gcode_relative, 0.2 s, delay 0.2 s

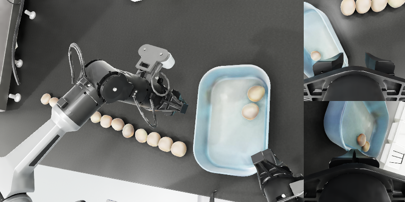R 204 -107 70, 70 40 -59, 49 32 81, 0. L 308 103 105, 6 -8 -99, 35 94 -6, 49. Camera 172 -218 693, 19 53 -83, 12 -85 -52

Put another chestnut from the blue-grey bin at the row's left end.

T2 G91 G1 X-1.6 Y-29.3 Z0.6 A-0.8 B-1.1 C-4.5 S48.4
